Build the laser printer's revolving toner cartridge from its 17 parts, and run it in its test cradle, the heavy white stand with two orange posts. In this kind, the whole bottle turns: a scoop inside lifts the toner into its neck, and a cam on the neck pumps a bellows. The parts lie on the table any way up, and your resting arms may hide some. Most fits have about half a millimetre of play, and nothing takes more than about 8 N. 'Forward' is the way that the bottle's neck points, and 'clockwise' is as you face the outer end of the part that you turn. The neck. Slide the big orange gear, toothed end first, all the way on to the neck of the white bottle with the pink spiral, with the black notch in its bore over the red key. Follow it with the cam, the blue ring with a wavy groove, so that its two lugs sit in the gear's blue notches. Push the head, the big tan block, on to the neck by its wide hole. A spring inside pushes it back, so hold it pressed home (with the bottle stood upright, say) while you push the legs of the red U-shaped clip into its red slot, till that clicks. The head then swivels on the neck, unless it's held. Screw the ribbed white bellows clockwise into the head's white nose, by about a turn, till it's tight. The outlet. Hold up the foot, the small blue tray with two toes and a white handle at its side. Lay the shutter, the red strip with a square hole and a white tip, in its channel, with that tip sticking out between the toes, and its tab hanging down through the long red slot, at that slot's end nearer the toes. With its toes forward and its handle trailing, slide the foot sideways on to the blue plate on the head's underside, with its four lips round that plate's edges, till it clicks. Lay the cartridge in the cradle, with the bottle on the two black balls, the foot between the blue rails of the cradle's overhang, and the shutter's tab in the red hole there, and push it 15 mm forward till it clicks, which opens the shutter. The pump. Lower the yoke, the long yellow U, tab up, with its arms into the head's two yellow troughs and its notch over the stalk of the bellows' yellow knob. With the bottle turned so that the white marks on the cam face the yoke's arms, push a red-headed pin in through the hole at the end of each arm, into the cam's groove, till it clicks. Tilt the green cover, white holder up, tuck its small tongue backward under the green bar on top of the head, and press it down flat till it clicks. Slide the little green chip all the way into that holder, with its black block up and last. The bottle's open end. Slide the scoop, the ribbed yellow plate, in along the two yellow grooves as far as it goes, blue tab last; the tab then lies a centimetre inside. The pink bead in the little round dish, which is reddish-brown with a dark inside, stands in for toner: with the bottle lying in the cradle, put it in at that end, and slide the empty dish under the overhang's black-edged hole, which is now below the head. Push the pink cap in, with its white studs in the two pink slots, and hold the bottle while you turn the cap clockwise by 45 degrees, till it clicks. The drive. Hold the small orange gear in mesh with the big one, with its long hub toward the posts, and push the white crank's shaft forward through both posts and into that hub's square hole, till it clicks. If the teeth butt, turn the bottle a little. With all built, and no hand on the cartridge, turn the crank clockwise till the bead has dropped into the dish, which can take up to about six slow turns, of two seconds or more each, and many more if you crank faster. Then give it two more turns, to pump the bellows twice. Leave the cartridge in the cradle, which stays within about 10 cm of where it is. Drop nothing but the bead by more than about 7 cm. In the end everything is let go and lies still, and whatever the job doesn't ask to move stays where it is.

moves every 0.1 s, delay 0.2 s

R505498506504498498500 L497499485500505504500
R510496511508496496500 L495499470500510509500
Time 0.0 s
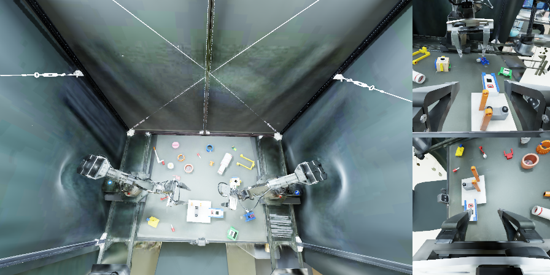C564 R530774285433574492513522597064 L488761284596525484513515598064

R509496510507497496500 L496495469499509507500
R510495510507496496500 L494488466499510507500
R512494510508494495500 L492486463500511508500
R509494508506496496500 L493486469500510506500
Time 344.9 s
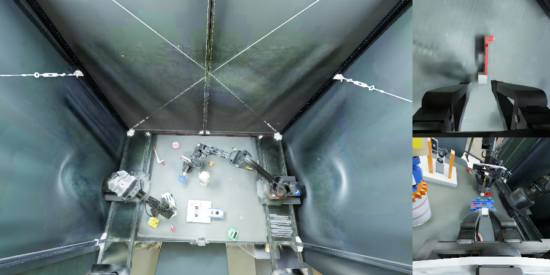C564 R471788320452530417418451530015 L452808286481589542534546418027

R497493501 L498503503
R498494501 L498503503
R498494501 L498502503
R499495500 L498502503
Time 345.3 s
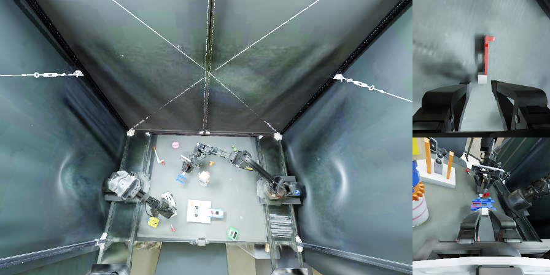C564 R471787320452529417419450529015 L452808286480589542534546418027

R498495501 L498502503
R498495501 L498502503
R498495501 L498502503
R499495501 L498502502
R499495501 L499502502
R499496500 L499501501
R499496500
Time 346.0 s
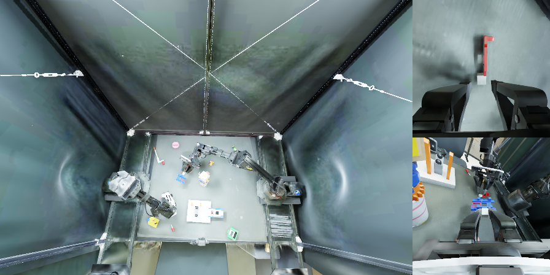C564 R471787320452529417419450529015 L451809287480588543534547419027

R499496500
R499496500
R499496500
R499497500 L499502501
R499497500 L498504500
R499497500 L499504501
R499497500 L499504501
R499497500 L500504501
R499497500 L500504502
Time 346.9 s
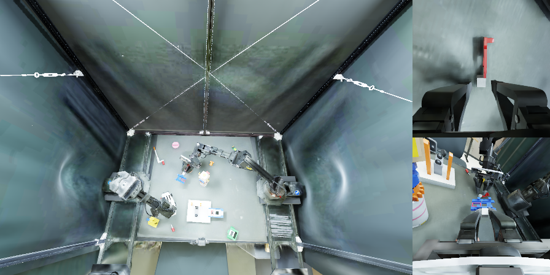C564 R470786320452529417419450530015 L451810287479588543534548419027

R500497501 L500504502
L500504502
L500500500
hold
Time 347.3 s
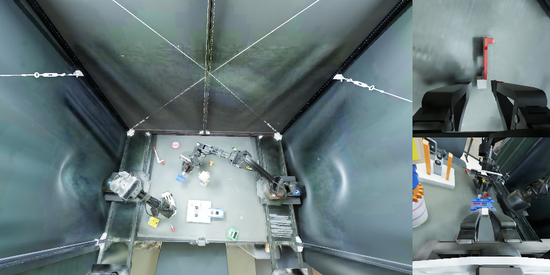C564 R470786320452529417419449530015 L451811287479588543533548419026

L500499500
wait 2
L500499500500500500480
L500499500500500500480
L500499500500500500491
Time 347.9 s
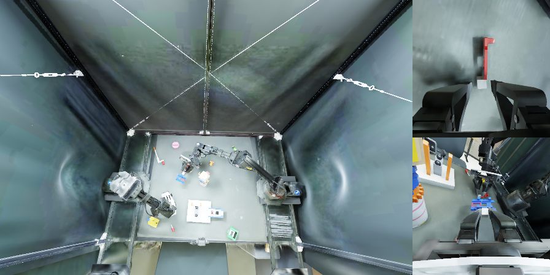C564 R470785320452529417419449530015 L450811287479588543533548419020

L500499500500500500493
L500499500500500500493
L500499500500500500493
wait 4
L501488499
L501477499
L502469498
